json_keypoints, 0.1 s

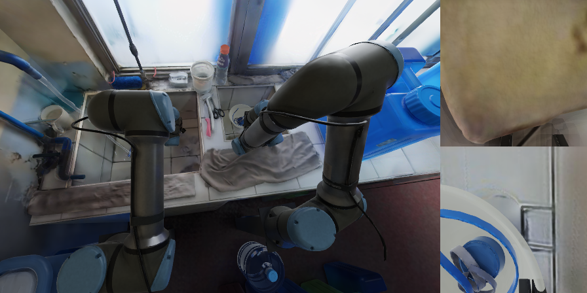R 540 -296 178, 28 -1 -96, -96 4 -28, 4. L 664 105 19, 29 3 -96, 72 65 24, 29. Camera 73 -2 1049, 37 -14 -92, -16 -98 8
{"right": {"points": [507.3, -295.2, 293.1, 552.0, -296.7, 181.1, 528.7, -295.6, 174.4]}, "left": {"points": [629.9, 101.6, 133.6, 682.0, 121.2, 24.4, 646.2, 89.1, 12.8]}}

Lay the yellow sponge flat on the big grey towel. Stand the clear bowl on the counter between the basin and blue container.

{"right": {"points": [504.8, -295.3, 320.3, 548.1, -297.7, 208.0, 529.0, -296.8, 202.4]}, "left": {"points": [631.2, 106.3, 139.9, 679.2, 129.1, 29.4, 646.6, 93.1, 19.0]}}
